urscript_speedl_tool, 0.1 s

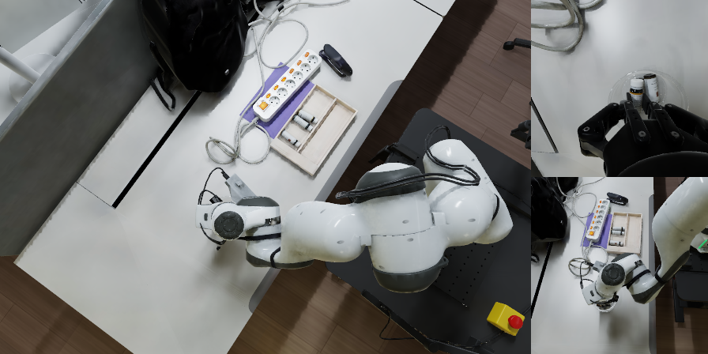R -132 1174 82, -13 98 17, 66 22 -72, 23. Camera 1231, 0 99 16, 100 0 0

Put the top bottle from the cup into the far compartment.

speedl(in_tool([-0.004, -0.004, -0.125, 0.09, -0.09, 0.02]), a=5)
rq_move(254)
